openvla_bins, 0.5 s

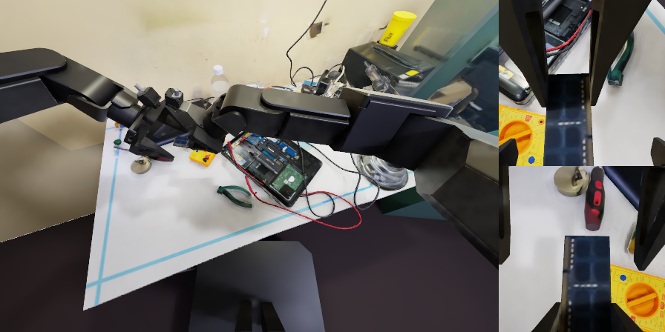R -138 -62 405, -70 26 67, 16 -85 50, 29. L -185 -62 402, 70 47 53, -18 84 -51, 85. Base. Camera 470, -1 -50 -86

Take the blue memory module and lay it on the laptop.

176 122 139 128 142 147 49 114 119 140 139 106 74 233 128 128 128
